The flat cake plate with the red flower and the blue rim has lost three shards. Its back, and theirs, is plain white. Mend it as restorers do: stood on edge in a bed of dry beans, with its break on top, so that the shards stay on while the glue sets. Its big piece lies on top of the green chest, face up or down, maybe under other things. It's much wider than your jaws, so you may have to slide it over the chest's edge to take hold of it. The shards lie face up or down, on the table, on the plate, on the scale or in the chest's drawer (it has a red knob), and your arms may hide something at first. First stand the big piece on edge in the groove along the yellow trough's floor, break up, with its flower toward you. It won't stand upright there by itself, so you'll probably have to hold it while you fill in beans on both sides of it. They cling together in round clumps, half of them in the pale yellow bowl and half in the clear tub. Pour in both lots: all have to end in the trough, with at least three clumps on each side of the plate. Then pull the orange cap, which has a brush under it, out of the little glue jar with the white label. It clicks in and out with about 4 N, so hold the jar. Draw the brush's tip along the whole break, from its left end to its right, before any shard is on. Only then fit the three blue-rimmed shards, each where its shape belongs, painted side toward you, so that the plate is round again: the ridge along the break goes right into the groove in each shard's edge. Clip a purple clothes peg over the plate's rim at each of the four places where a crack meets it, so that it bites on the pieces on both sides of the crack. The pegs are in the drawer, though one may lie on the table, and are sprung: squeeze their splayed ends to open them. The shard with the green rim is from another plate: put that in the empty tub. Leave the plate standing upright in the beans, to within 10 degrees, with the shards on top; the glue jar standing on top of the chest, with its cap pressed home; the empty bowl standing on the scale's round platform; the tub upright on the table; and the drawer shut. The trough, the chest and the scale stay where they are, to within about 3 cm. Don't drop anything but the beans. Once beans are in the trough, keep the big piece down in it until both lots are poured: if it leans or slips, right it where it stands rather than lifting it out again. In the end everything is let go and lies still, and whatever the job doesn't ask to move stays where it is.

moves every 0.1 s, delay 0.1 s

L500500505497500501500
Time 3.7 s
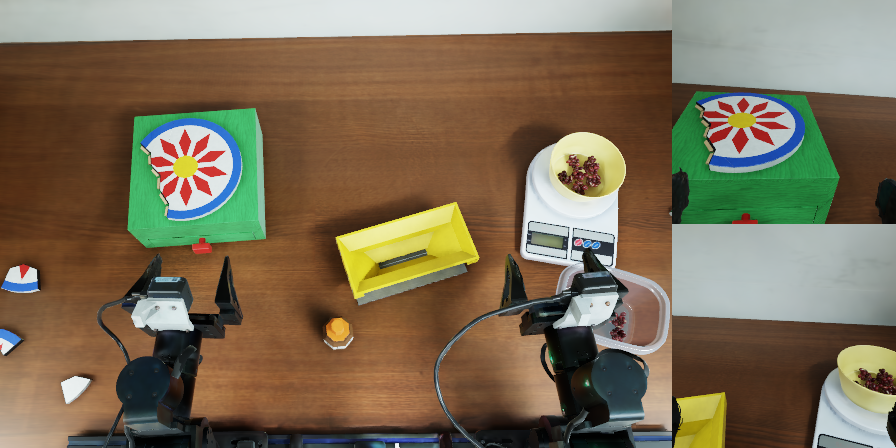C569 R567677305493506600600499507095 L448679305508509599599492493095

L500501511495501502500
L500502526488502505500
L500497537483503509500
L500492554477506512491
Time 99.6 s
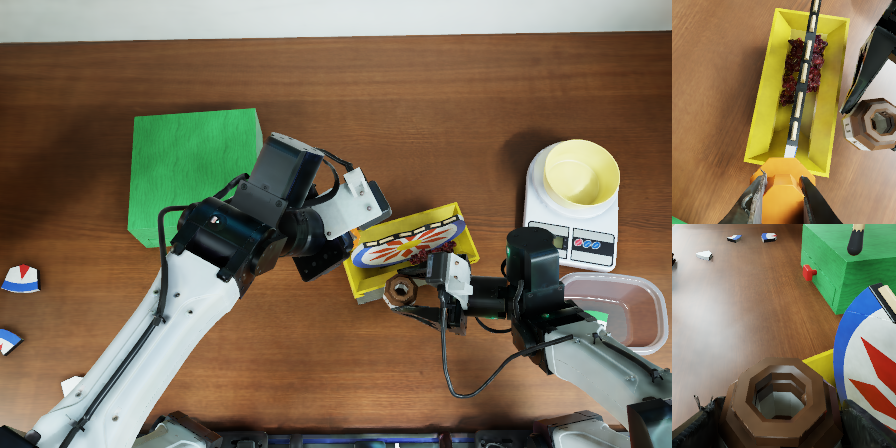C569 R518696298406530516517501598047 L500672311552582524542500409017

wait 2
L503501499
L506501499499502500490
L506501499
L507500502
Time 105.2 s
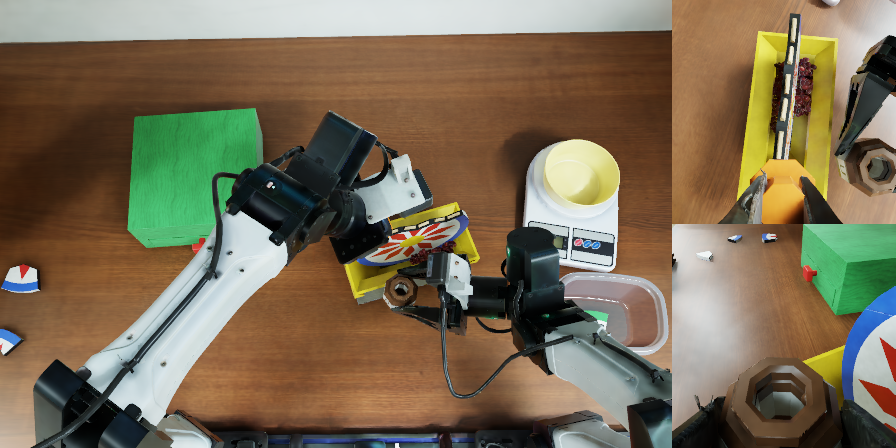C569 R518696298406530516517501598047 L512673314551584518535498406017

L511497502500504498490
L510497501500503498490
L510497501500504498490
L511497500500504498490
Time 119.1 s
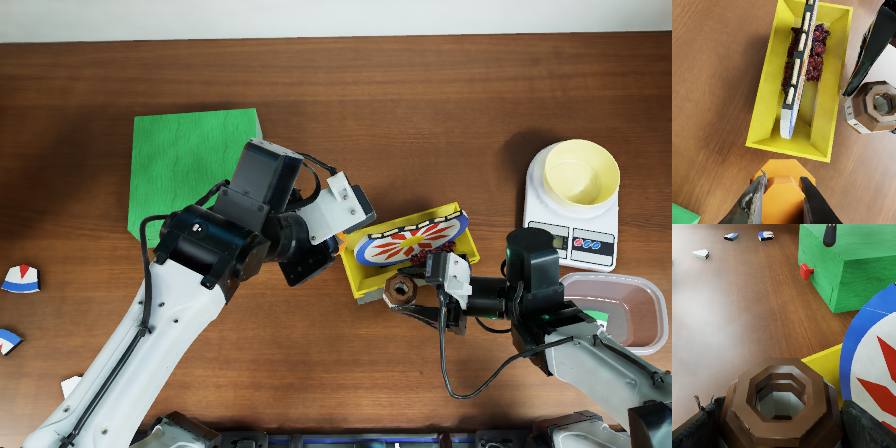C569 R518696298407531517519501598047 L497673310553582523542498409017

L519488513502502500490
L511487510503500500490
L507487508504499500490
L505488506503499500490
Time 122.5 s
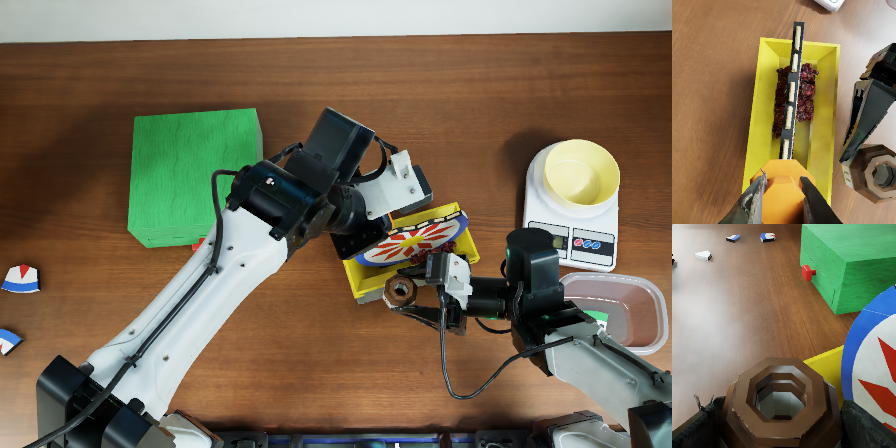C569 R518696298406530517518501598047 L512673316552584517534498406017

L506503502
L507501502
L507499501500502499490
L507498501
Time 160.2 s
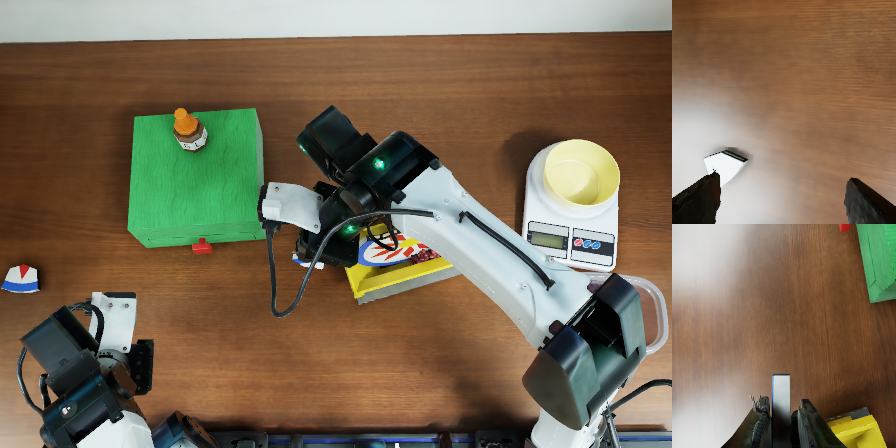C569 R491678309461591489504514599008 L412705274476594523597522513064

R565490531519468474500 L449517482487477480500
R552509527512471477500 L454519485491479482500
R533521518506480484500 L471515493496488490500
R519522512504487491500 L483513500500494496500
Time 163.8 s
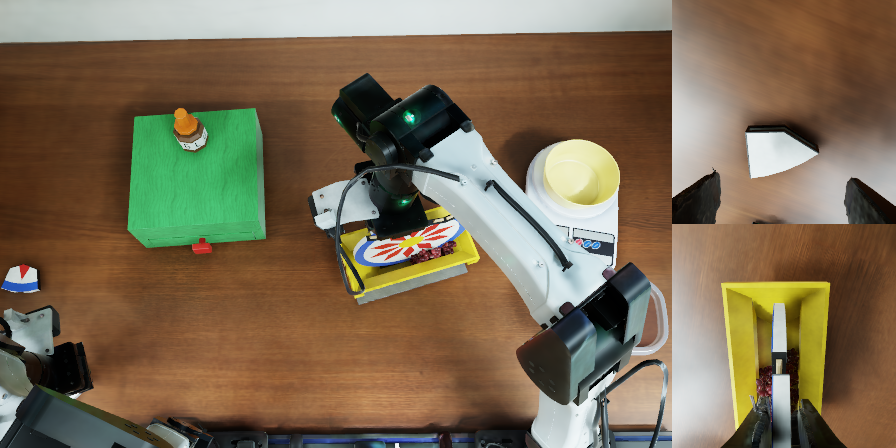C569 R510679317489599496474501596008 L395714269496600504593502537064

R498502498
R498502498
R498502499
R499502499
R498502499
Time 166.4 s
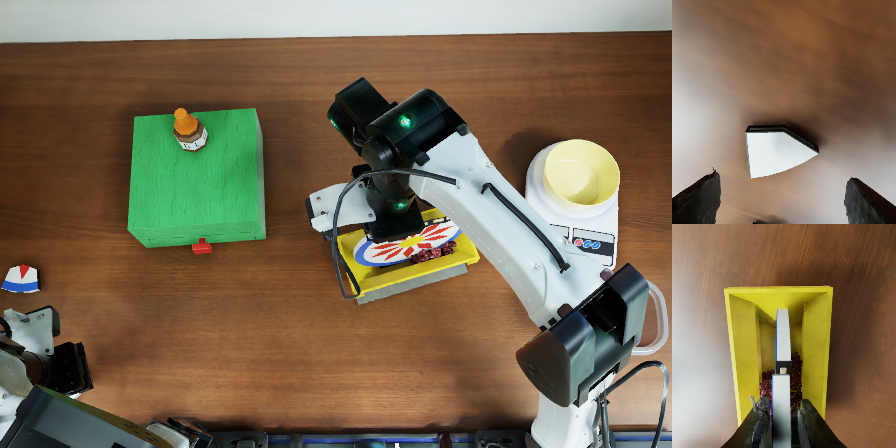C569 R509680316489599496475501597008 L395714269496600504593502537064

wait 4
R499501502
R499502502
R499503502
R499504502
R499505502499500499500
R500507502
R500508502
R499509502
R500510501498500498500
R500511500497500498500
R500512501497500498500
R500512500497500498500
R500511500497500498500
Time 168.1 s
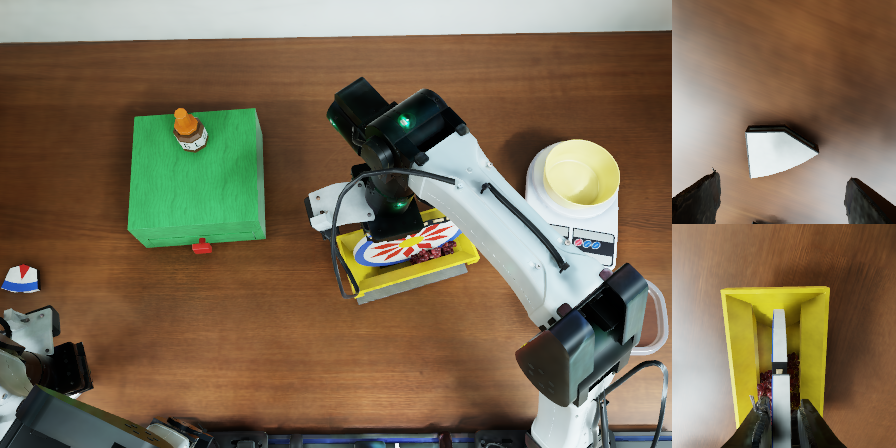C569 R509680317489599497475500597008 L395714269496600504593502537064

R500511500497500498500
R500510500497500498500
R500510500497500498500
R500508500
R500504500
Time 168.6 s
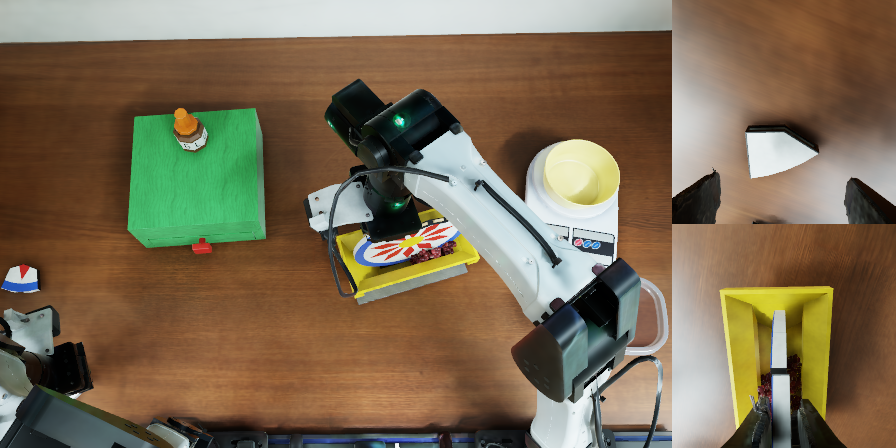C569 R509682317491599495475503597008 L395714269496600504593502537064

hold
hold
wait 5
R500500500500500500522 L500505500499500499500
R500500500500500500522 L500510499498500498500
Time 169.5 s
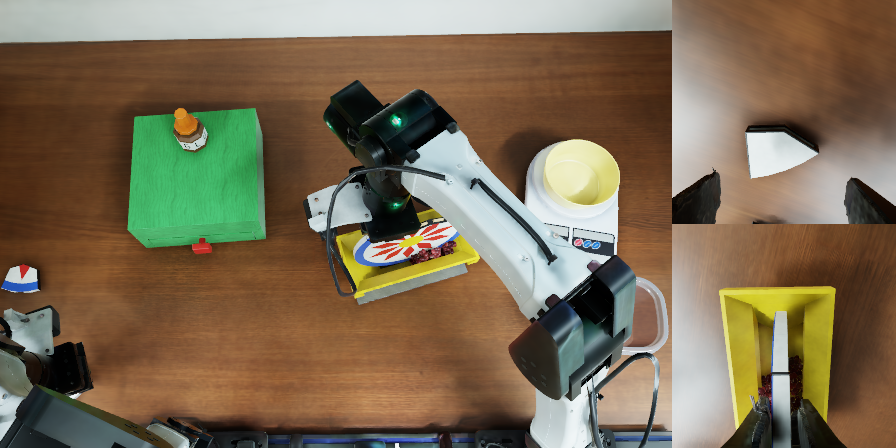C569 R509683317491599494475503597013 L395714269496600504593502537064

R500500500500500500513 L500516498497499496500
L499521498496499495500
R501496500501500501500 L499522499496499495500
R501493501502500501500 L499520499497499496500
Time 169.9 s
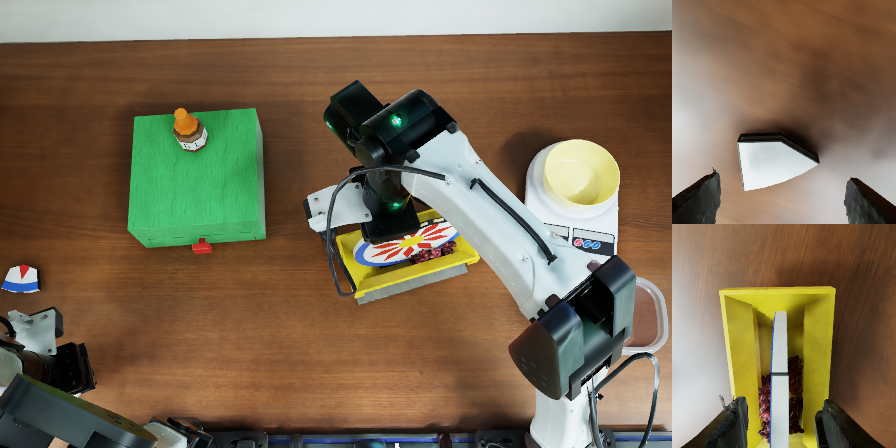C569 R509683317491599494475503597030 L396718269500600502593499537064

R502486501504501502500 L499516499498500497500
R502481501506501503500 L500513499
R502476502507501504500 L500511499
R503476501507501504500 L501509499
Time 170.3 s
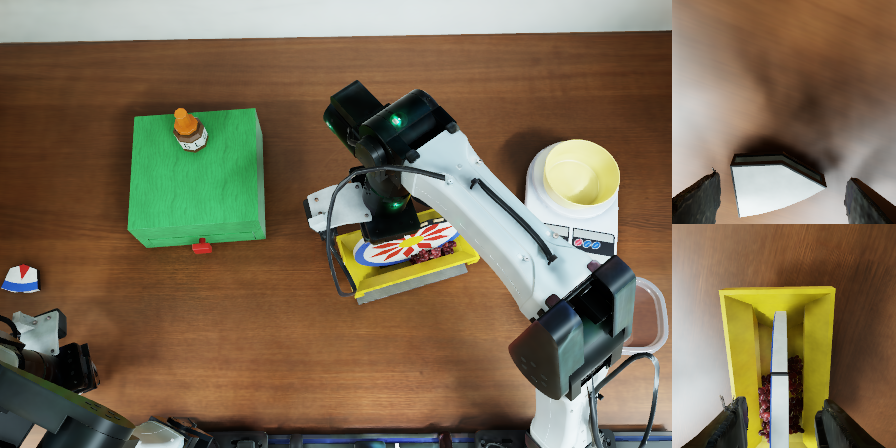C569 R509683317491599494475503597030 L395722269503600501593497537064

R503473501507501504500 L503508498
R503473501506501503500 L503507497
R503473502506501503500 L503507497
R503474502505501503500 L503507498
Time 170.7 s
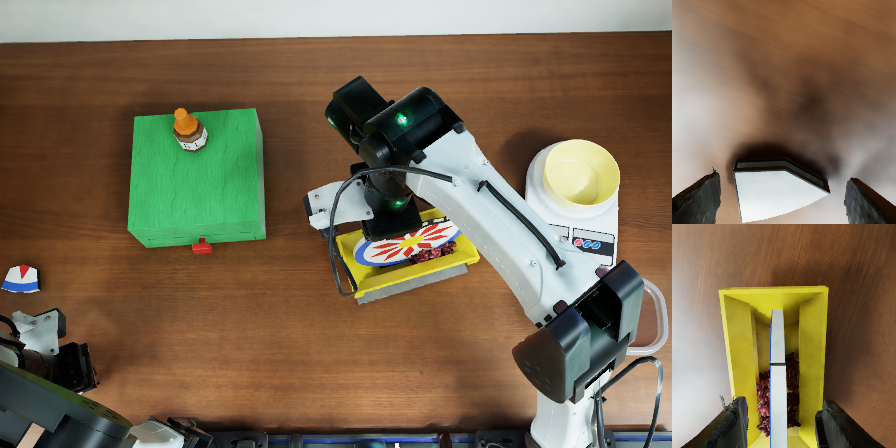C569 R509679317490599497475501597030 L395722269503600501593497537064

R504475501505500502500 L503507498
R504478502504500502500 L504506497
R503483502504500502500 L505505497
R503487502504500502500 L505504497
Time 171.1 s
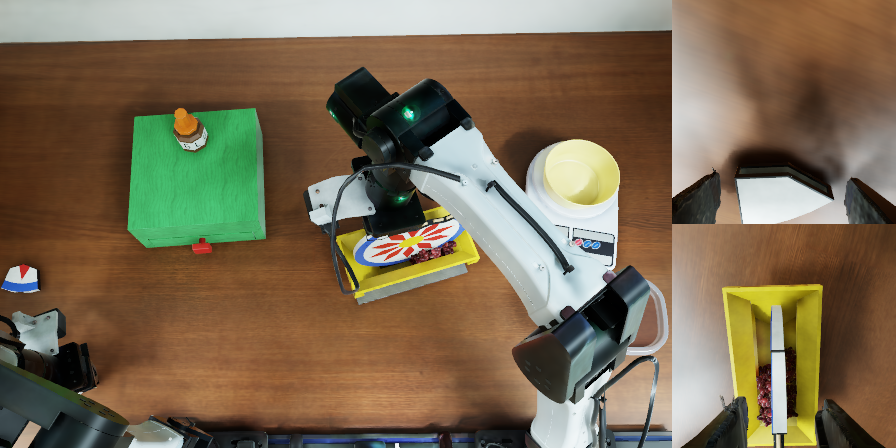C569 R509675317489599498475499597030 L394723269503600501593497537064

R503489501503500501500 L503503498
R504490501503500501500 L501502499
R504490501503500501500
R503491500503500501500
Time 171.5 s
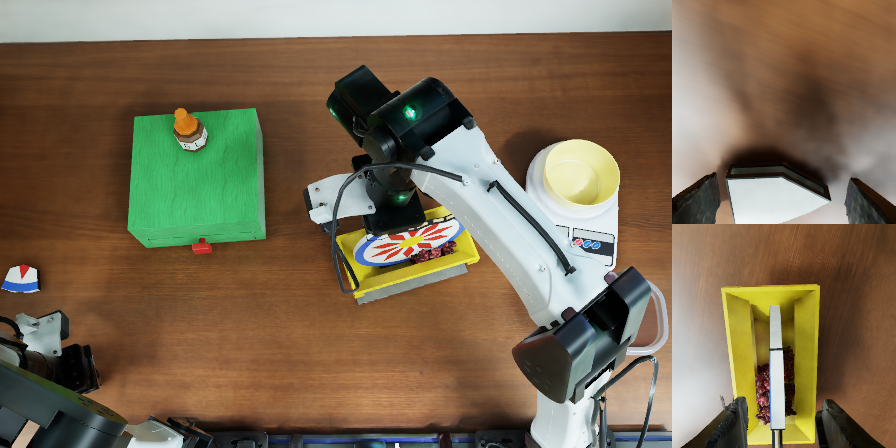C569 R509675317489599499475499597030 L395724269504600500593497537064

R502491500
R502492500
R501495500
R500497500
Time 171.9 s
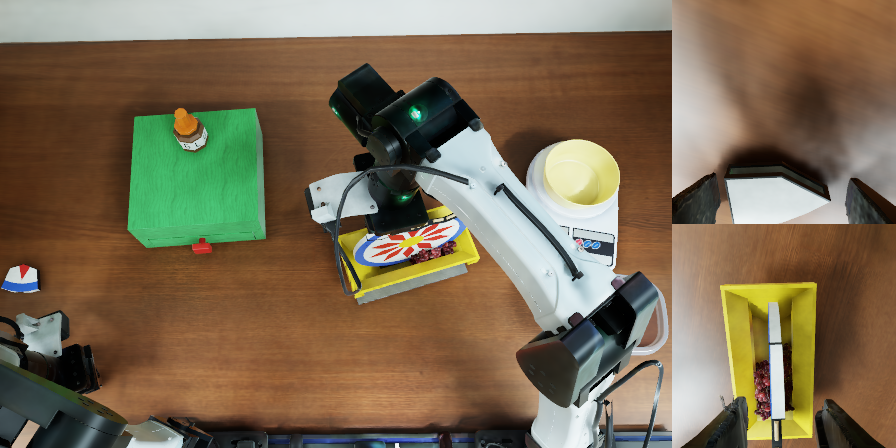C569 R509673317488599501475496597030 L395724269504600500593497537064

hold
hold
hold
hold
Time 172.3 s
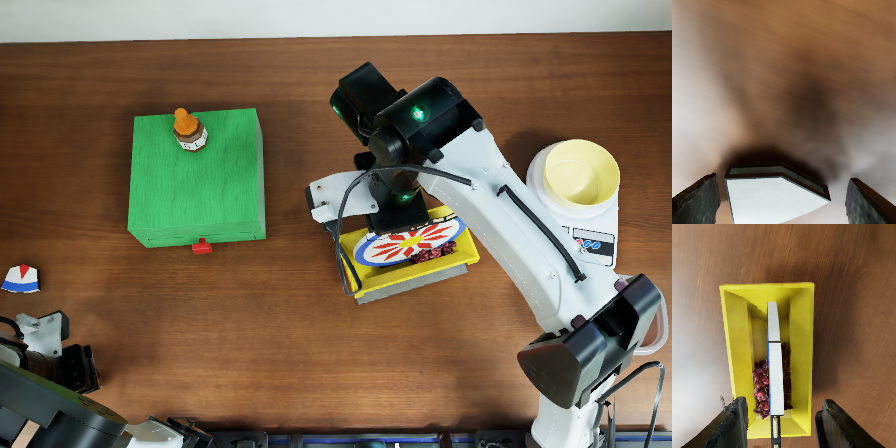C569 R509672317488599501475496597030 L395724269504600500593497537064

R498502499499503501500 L500500500501500500475
R496502498498506502500 L500500500501500500474
R491504494496515504500 L499500499500500501488
R486506491494524507500 L499500499499500501494
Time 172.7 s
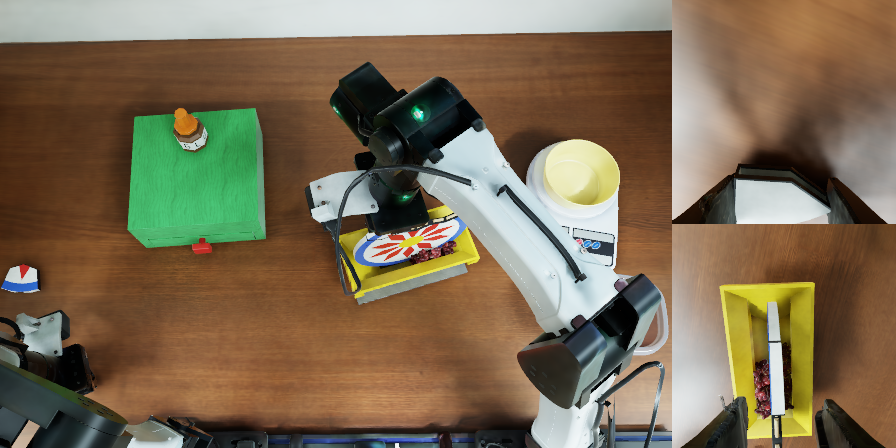C569 R509672317487599501478496597030 L396724269504600501593496537044

R479509486490536510500 L499500499499500501494
R473512480485543512500 L499500499499500501494
R467515476479549513506 L500493499500500502504
R466515474475553513506 L500486499501500504500
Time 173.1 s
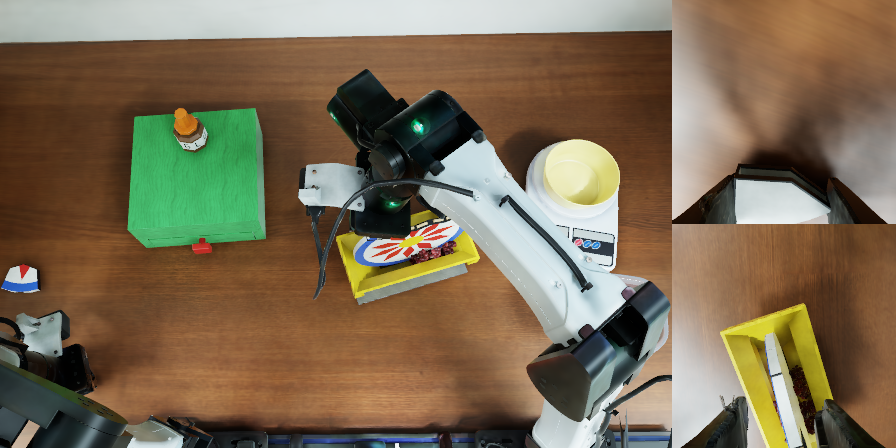C569 R503673315476597502516501599033 L396724269504600501593496537044

R465515474472555513509 L502471500503499505500
R465514473470555512507 L504458503505498504500
R466514472467554511500 L525460515510489495500
R467514472464553510500 L540465529516480488500
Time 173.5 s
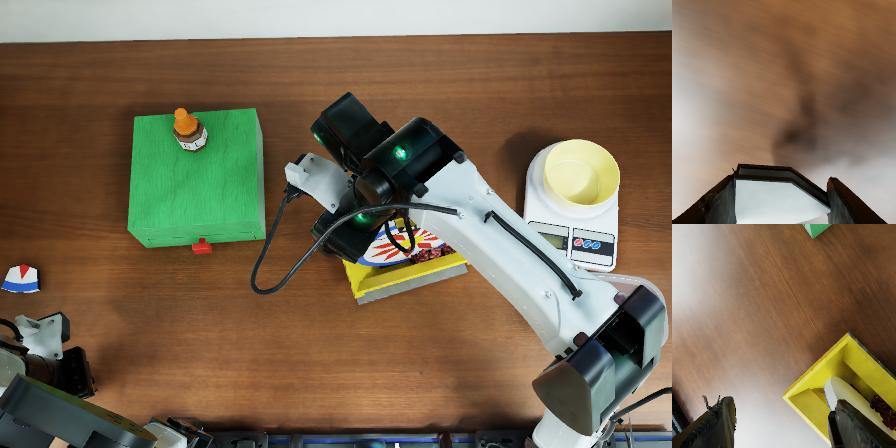C569 R494677311464593498555523580042 L399717267503600500592497538044

R470513474464549508500 L555469540518472480500
R473512475464544506500 L566471546517468474500
R478510478468536504500 L573472547512466468500
R482509480472530503500 L577473546507464463500
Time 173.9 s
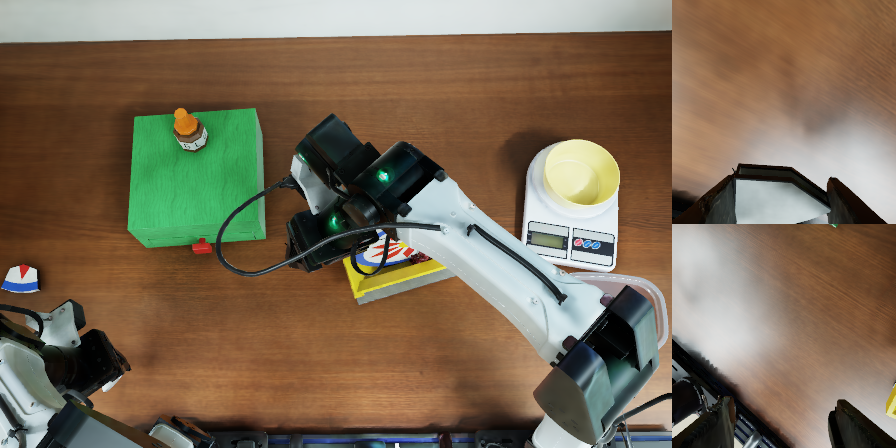C569 R485680306452587492580547537042 L416709274520597512580476556044

R487509483478522502500 L579473544498463460500
R491510485483515501500 L582472542491464457500
R495508488488509500500 L583471539483465455500
R496506490492505500500 L583469537475466454500
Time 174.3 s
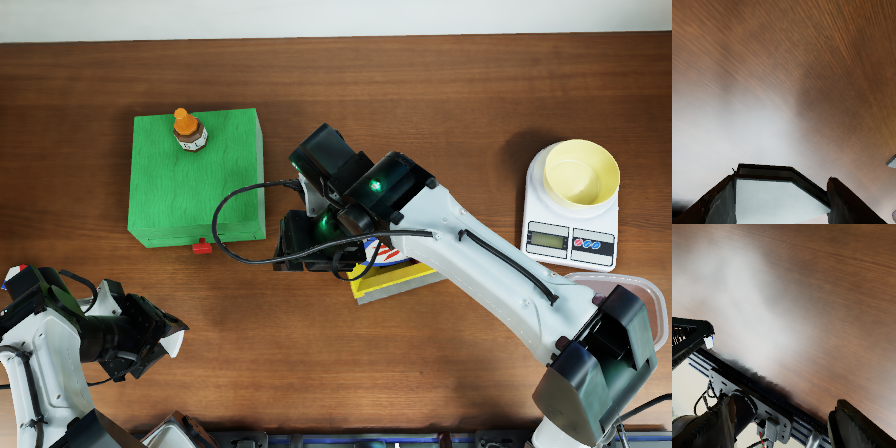C569 R481681303447584487584554510042 L439704286547586519549457576044

R497507491494503500500 L577468535470469457500
R498507492496501500500 L570466535468472461500
R498507492496500500500 L557468533471476468500
R499507492496500500500 L549469528473481473500
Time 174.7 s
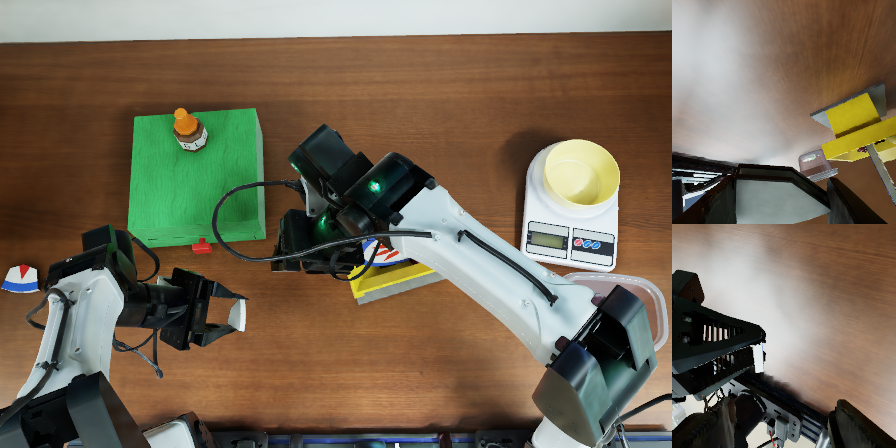C569 R481681303447584487584554506042 L462701293572568510514471595044

R499506494 L536473522479486479500
R499504496 L527476518484489483500
R499501498 L518479514491493488500
L513481511496495491500
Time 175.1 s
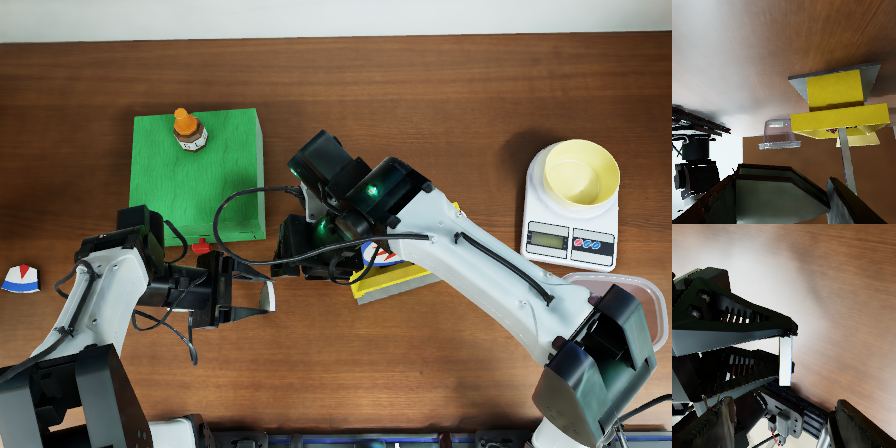C569 R480682301447583484584554504042 L471698298581558506498491600044

L509483510499497493500
L508484509500499494500
L508485508501499494500
L507485508501500494500
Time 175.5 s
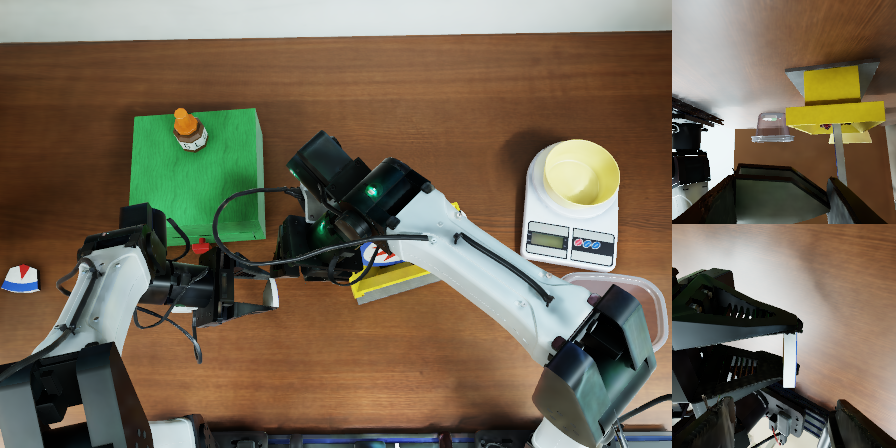C569 R480682301447583484584555504042 L472697299582556507495494600044

L506488505501500495500
L504492504501500497500
L503496500
L501498500
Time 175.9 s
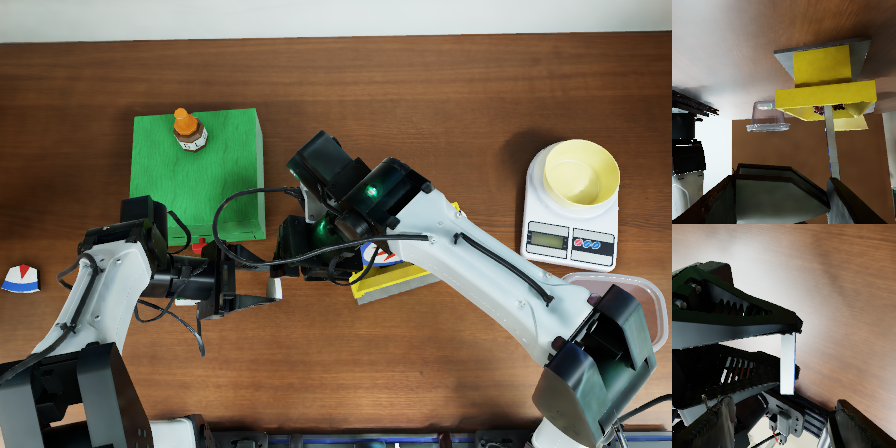C569 R480682301447583484584555504042 L474694301585553508495493600044

hold
hold
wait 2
R499504497507503497500
R498506494513505495500
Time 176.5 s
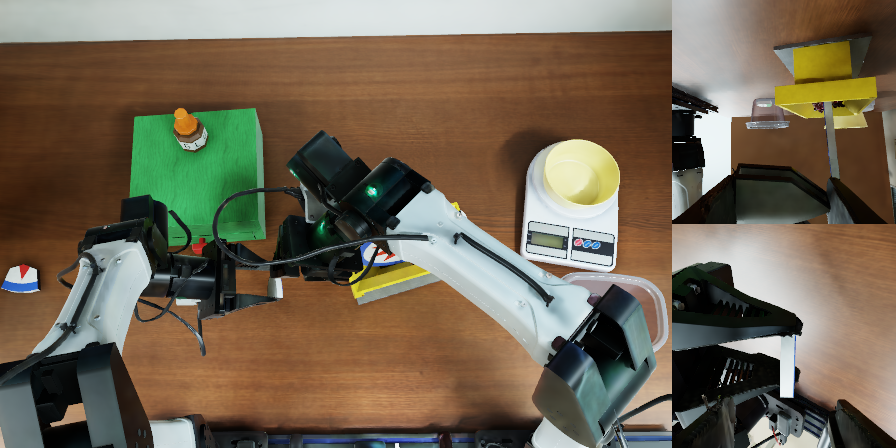C569 R480683301446583485584555505042 L474693301585552508495493600044

R497510492513506493500
R498510497511507494500
R501510504507507495500
R502512505503505495500
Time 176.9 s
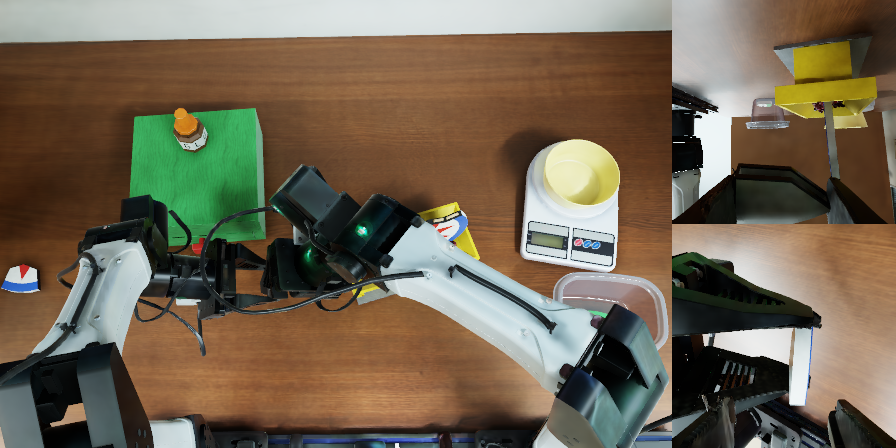C569 R477685297449586495585552509042 L474693301585552508495493600044

R500509506501503497500
R498510504
R497512503499501498500
R497516502
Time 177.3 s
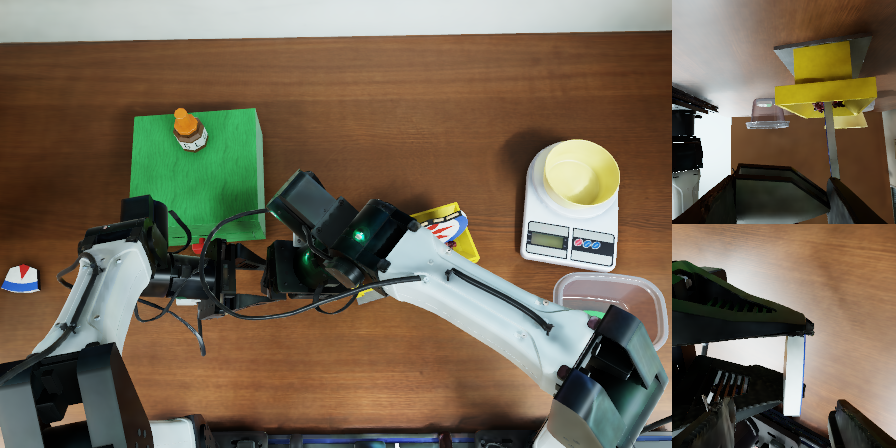C569 R476686298449586497586551508042 L474693301585552508495493600044

R496519502497500497500
R497521502497500497500
R498519501497500497500
R499515501497500498500
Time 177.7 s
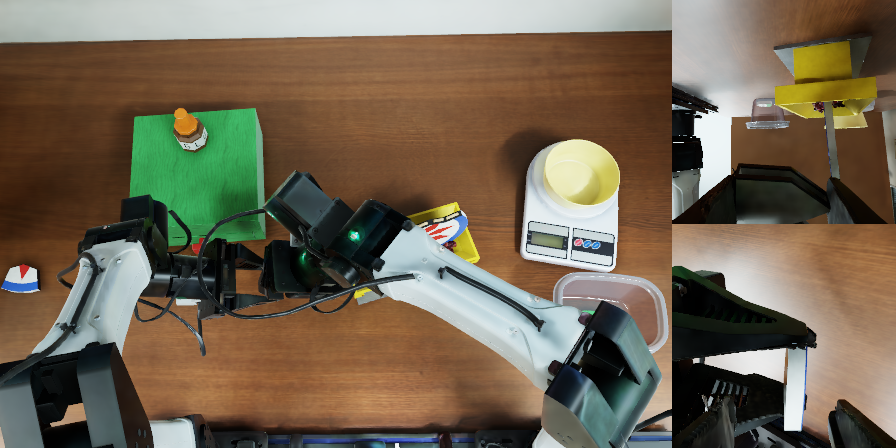C569 R476688298449586497586551508042 L474693301585552508495493600044

R499513500497500498500
R499513500498500497500
R500514501498500497500
R500514501498500497500
